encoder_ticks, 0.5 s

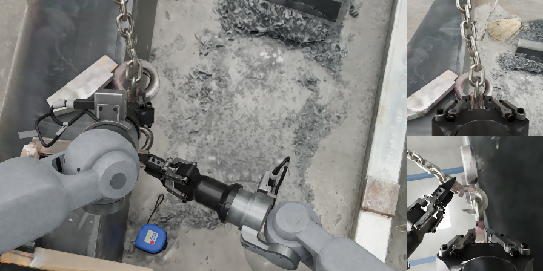R joints -54 67 -11 85 115 -20 -11, 477 92 17, 60 80 -6, -17 5 -99, 16. L joints -15 -48 74 -103 -108 8 -51, 585 81 53, 69 -14 -71, -20 -98 0, 23. Camera 126 34 973, 36 -6 -93, -17 -99 0
1437,2811,1923,3016,3357,1825,1925,16,1879,1496,2886,873,819,2143,1462,23

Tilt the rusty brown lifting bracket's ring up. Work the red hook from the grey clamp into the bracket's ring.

1437,2815,1924,3008,3378,1816,1943,0,1903,1467,2863,896,783,2124,1408,0
